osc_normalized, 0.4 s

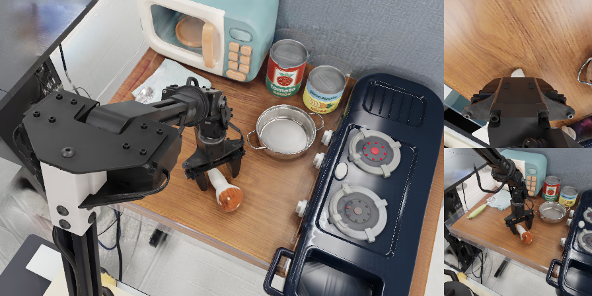R 285 8 23, -11 -13 -99, 80 -60 -1, 44. Camera 17 -136 615, 46 23 -86, 45 -89 0

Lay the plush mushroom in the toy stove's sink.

[-0.005, -0.002, -0.007, -0.001, -0.003, -0.009, 1.00]
